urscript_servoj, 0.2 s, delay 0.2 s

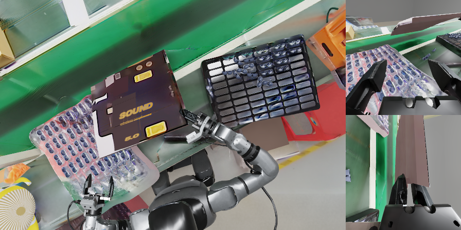R joints -9 -69 5 -33 -11 -5 17, 302 -106 246, 72 65 -23, 26 5 96, 10. L joints 16 19 75 -39 -23 46 -81, 164 276 203, 89 -39 -24, -40 -92 4, 80. Camera 287 -93 1032, 2 3 -100, -33 -94 -3
servoj([-0.1632, -1.2093, 0.0906, -0.5701, -0.1962, -0.0820, 0.2974]) # right
rq_move(223) # right
servoj([0.2844, 0.3364, 1.3079, -0.6861, -0.3993, 0.8048, -1.4120]) # left
rq_move(0) # left

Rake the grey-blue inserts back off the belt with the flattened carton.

servoj([-0.3139, -0.9273, 0.4401, -0.4362, -0.6491, -0.0654, 0.0807]) # right
rq_move(255) # right
